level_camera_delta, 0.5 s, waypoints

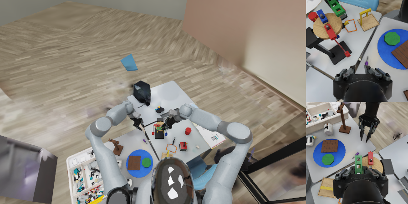R 87 1033 572, -51 86 2, 4 0 100, 23. L -79 1126 612, 38 91 -16, -57 10 -81, 29. Camera 1292, 1 77 64, 100 -1 0

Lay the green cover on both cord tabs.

R496500533500503499477 L501499500500500499499
